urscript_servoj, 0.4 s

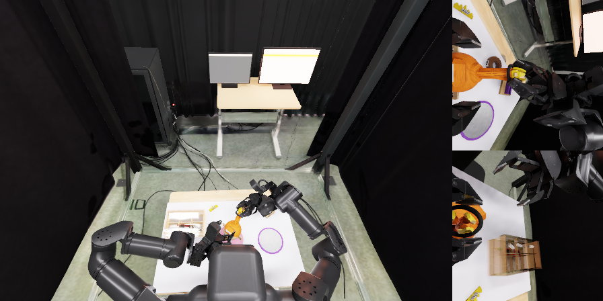R joints -50 -45 48 -98 -42 39 77, 422 -71 244, -31 83 -46, 94 20 -28, 43. L joints -95 57 -121 -153 90 0 54, 335 1 253, 69 -59 -43, -65 -76 0, 73. Camera -42 38 1211, 68 -4 -73, -3 -100 2
servoj([-0.8678, -0.7783, 0.8378, -1.7047, -0.7412, 0.6739, 1.3367]) # right
rq_move(149) # right
servoj([-1.6628, 0.9950, -2.1069, -2.6683, 1.5715, 0.0062, 0.9424]) # left
rq_move(76) # left

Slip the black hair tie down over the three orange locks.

servoj([-0.8102, -0.7763, 0.8573, -1.7229, -0.7284, 0.6322, 1.2917]) # right
rq_move(174) # right
servoj([-1.6632, 0.9950, -2.1080, -2.6689, 1.5729, 0.0070, 0.9432]) # left
rq_move(75) # left
